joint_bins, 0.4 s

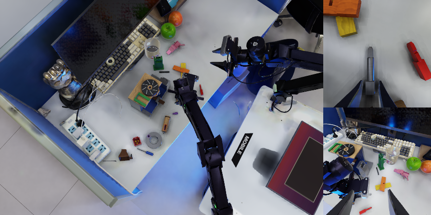R joints 17 58 56 -24 0 0, 339 -204 285, 85 26 -46, 29 -96 -1, 46. L joints -44 140 113 -39 13 30, 389 -108 15, 13 -44 -89, -97 -26 -1, 22. Camera 269 337 1332, 14 -23 -96, -86 -50 0

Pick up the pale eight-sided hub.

128 128 128 128 128 128 137 131 110 119 119 129 131 67
